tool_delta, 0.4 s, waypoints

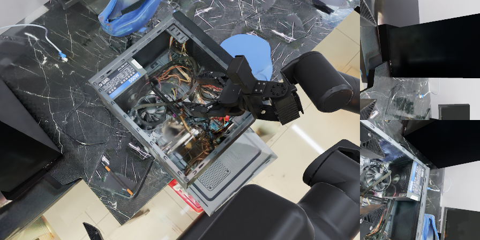R 29 744 332, -79 53 33, 43 8 90, 77. L -308 874 -16, -55 25 80, 82 2 56, 108. Camera 1014, 0 95 32, 100 0 0

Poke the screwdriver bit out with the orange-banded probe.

R509390550502499499453 L499493497500500500500
